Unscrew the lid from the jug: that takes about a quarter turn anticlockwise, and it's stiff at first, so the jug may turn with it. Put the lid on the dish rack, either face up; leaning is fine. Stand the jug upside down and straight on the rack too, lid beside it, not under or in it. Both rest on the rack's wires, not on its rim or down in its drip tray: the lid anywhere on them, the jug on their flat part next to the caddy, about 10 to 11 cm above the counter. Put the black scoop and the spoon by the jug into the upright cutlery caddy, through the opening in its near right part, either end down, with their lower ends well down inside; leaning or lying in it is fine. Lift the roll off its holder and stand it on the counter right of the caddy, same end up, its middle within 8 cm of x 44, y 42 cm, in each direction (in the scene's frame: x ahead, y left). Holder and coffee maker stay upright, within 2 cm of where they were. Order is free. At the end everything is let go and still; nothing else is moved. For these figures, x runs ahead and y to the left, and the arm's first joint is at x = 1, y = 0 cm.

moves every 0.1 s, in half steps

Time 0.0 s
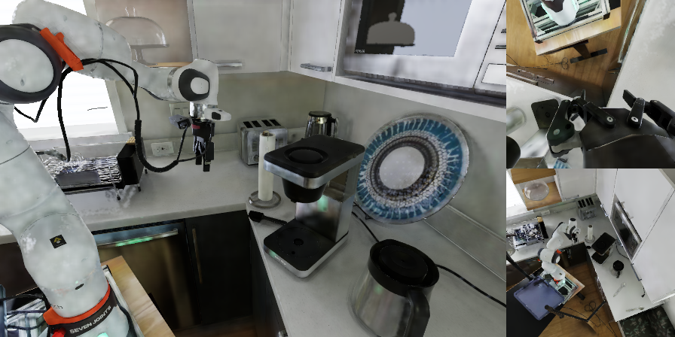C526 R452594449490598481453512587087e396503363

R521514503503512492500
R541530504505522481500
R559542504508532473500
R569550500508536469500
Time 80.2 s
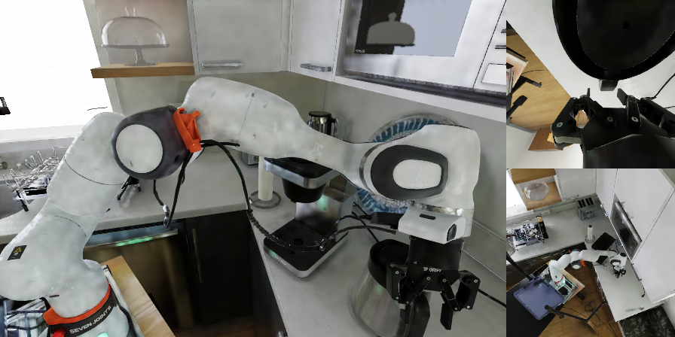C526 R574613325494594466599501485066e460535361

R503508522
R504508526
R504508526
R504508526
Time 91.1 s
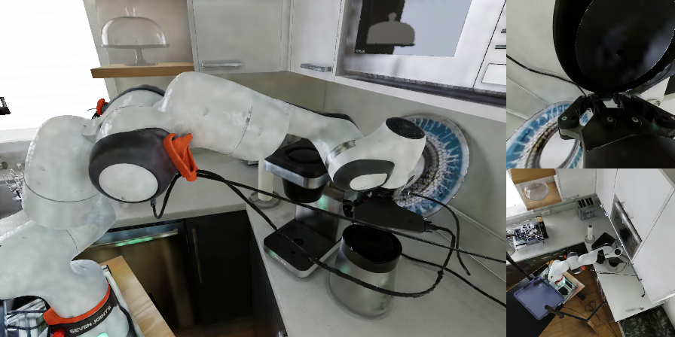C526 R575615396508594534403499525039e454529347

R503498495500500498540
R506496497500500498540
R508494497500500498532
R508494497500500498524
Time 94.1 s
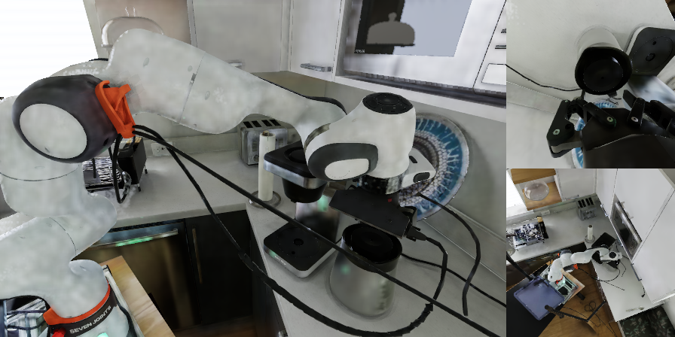C526 R573600376526593527429499571088e438515349

R497504494500514500500
R500502500500510500500
R501502504500508498500
R501504506500506498500
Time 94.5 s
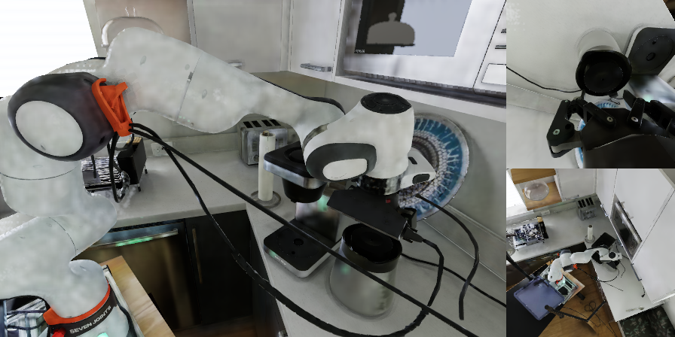C526 R572599375526593526431499573088e438515349

R501504506
R503504506
R503504506
R503502506
R503502506
R503502506
R503504506
R503504506
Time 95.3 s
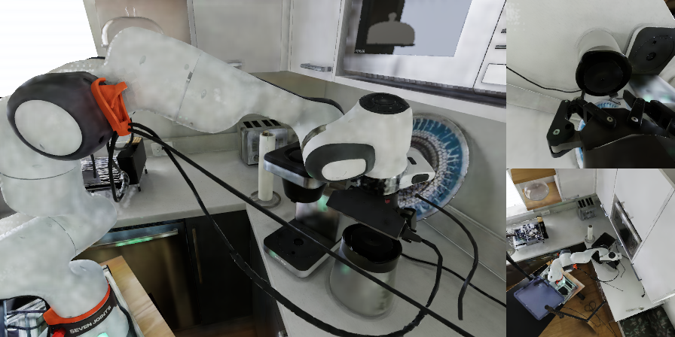C526 R572600375527593526432499573088e437515349

R503504506
R503502506
R503502506
R503502506
R507508509
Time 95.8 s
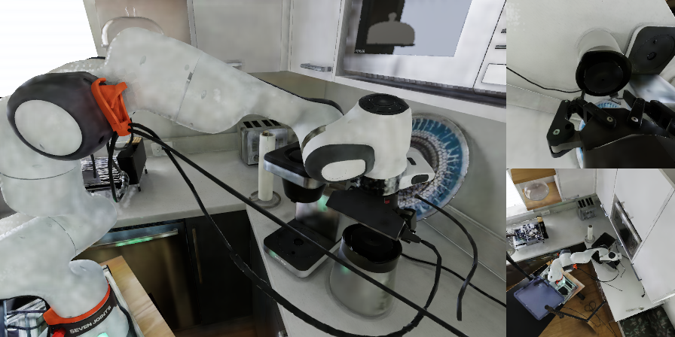C526 R572600375527593526432499574088e437515349

R512516510
R516522512
R520528513
R522534511
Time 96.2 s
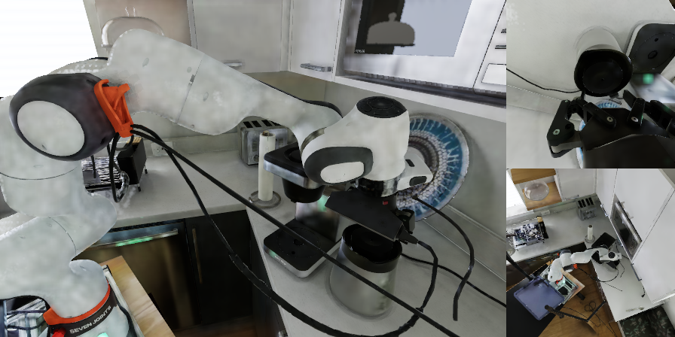C526 R573601376528593526433499574088e438515349

R522536509
R519530505
R517528504
R516526502
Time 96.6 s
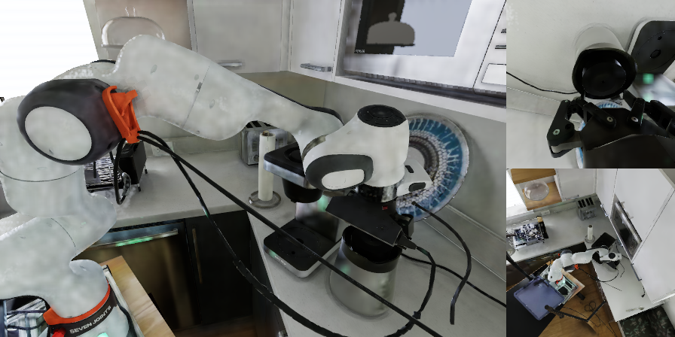C526 R574604377527592527433498574088e440516349

R514524502
R510524499
R507524495
R505522495
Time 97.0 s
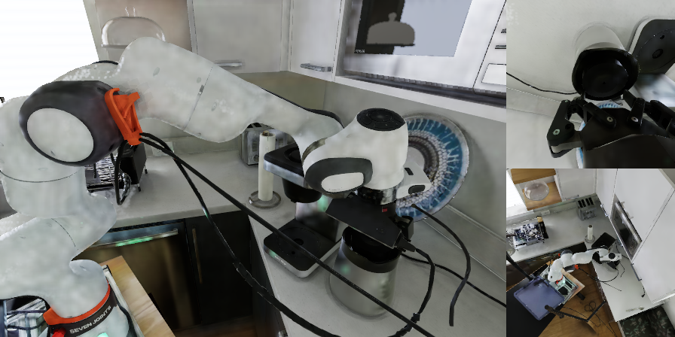C526 R574606377528592527433499575088e440517349

R505522495
R503522495
R503522495
R503520495
R503520495
R503520495
R503520495
R503520495
R503520495
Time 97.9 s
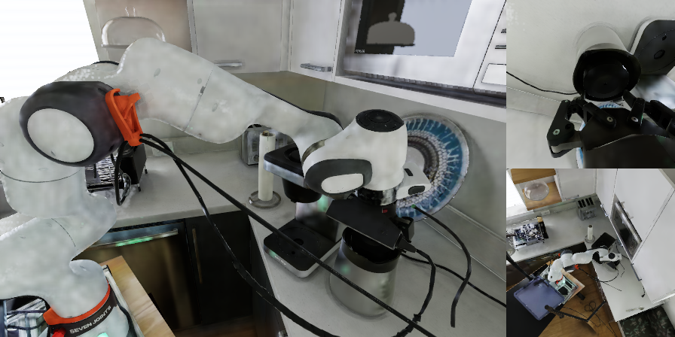C526 R574607376528592526433500574088e440517349

R502518500
R504508501
R504508501
R504508501
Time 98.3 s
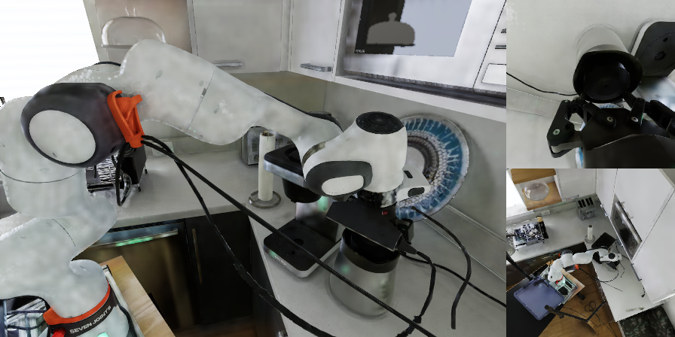C526 R574607376528593525433500574088e441517349

R504506501
R504506501
R504506501
R504506501
R504506501
R504506501
R502506502
R502506502
R502504502
R502504502
R502504502
R502504502
R502504502
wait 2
R502502500500500500460
R502502500500500500460
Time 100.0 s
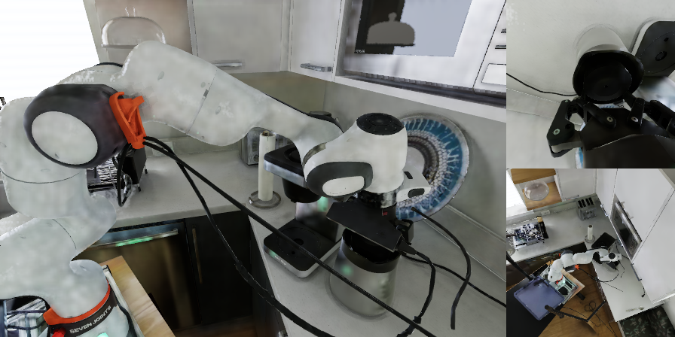C526 R574608376528593525433500574087e441517349

R502502500500500500460
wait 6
R498500514
R494500527500498500490
R490498540
R485498551502496500490
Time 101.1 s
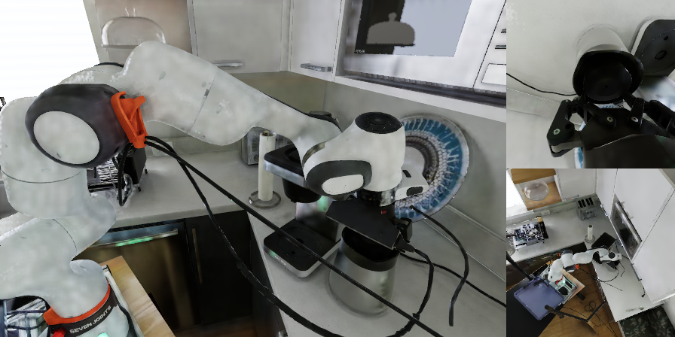C526 R574608378528593525433500574087e441517349

R484498545
R482498541502496502490
R479498537502496502490
R477498536
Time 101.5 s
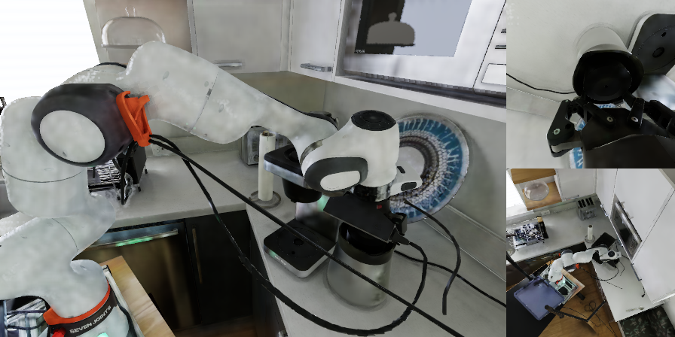C526 R574608383528593526431500573087e441517350

R475498534500492502490
R471500535500490502490
R468500533500488502490
R468500527500488502490
